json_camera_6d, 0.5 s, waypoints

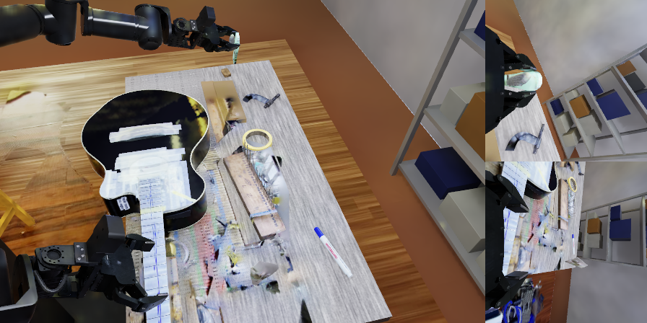R -152 215 727, 77 17 62, 36 69 -63, 107. L -28 -429 1304, 87 -6 49, 19 96 -21, 42. Camera 855, 0 -68 -74
{"right": {"position": [-0.152, 0.215, 0.727], "rotation": [0.535, -0.706, -0.463, 0.358, 0.686, -0.633], "gripper": 0.107}, "left": {"position": [-0.028, -0.429, 1.304], "rotation": [0.461, -0.273, -0.844, 0.186, 0.960, -0.209], "gripper": 0.042}}

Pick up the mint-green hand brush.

{"right": {"position": [-0.152, 0.215, 0.727], "rotation": [0.535, -0.706, -0.463, 0.358, 0.686, -0.633], "gripper": 0.107}, "left": {"position": [-0.036, -0.415, 1.309], "rotation": [0.426, -0.251, -0.869, 0.125, 0.968, -0.218], "gripper": 0.000}}
